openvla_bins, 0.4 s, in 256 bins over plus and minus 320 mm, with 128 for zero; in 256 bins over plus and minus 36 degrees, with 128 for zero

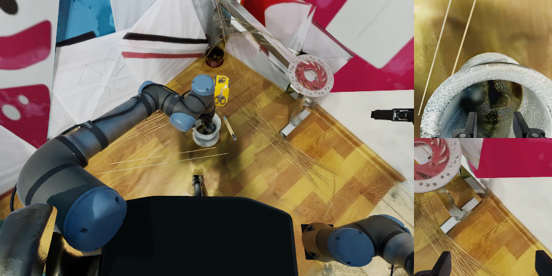R 552 -71 633, 3 -13 99, 100 2 -2, 88. L -5 -59 962, 0 38 93, -49 -81 33, 42. Camera 986, 0 -37 -93

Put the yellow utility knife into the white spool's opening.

128 128 128 128 128 128 255 128 125 121 128 128 128 125
